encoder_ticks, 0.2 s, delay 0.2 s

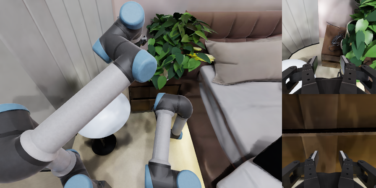R joints -193 -15 105 -251 -78 -4, 696 -216 146, 95 1 -31, 0 -100 0, 42. L joints -233 -93 72 -98 -56 -55, 538 -8 843, 69 3 -72, 15 -98 11, 46. Camera -105 -23 1187, 68 -3 -73, -4 -100 0
-147,1878,3243,-810,1165,2000,42,-602,995,2865,938,1415,1420,46

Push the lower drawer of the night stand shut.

-145,1890,3219,-800,1163,2001,42,-602,995,2865,938,1415,1420,46
